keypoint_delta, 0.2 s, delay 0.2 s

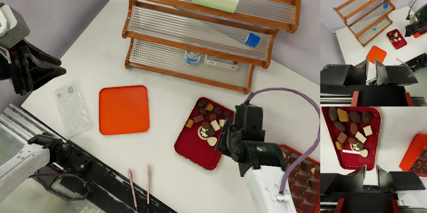R 219 667 59, 16 94 29, 93 -4 -37, 31. L -210 390 199, 73 48 49, 56 -1 -83, 20. Camera 762, 1 96 27, 100 -1 0

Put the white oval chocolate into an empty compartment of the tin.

R482531514477496510490500520 L500500500498500503503500496
